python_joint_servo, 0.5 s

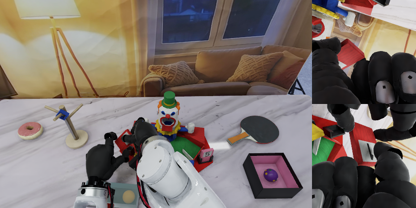R joints -83 -87 51 -103 -27 47 -2, 468 84 185, 26 84 -47, -74 49 47, 24, tips -55 -112 190, -44 -145 199, -50 -116 104, -25 -109 113, -14 -106 107. L joints 108 -80 -72 -96 64 8 33, 455 119 149, 75 -59 -31, 66 63 40, 40, tips -27 110 212, -12 152 212, -23 116 122, -2 109 119, 11 106 111. Camera 82 -8 695, 72 1 -69, 0 -100 -1
right.servo_j([-1.457, -1.527, 0.886, -1.790, -0.477, 0.821, -0.029])
right.gripper.move(0.024)
right.move_thumb(-0.055, -0.112, 0.190)
right.move_index(-0.044, -0.145, 0.199)
right.move_middle(-0.050, -0.116, 0.104)
right.move_ring(-0.025, -0.109, 0.113)
right.move_little(-0.014, -0.106, 0.107)
left.servo_j([1.886, -1.400, -1.255, -1.679, 1.114, 0.146, 0.581])
left.gripper.move(0.040)
left.move_thumb(-0.027, 0.110, 0.212)
left.move_index(-0.012, 0.152, 0.212)
left.move_middle(-0.023, 0.116, 0.122)
left.move_ring(-0.002, 0.109, 0.119)
left.move_little(0.011, 0.106, 0.111)

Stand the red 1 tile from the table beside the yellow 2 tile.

right.servo_j([-1.462, -1.532, 0.891, -1.786, -0.481, 0.821, -0.034])
right.gripper.move(0.000)
right.move_thumb(-0.048, -0.119, 0.188)
right.move_index(-0.038, -0.134, 0.192)
left.gripper.move(0.031)
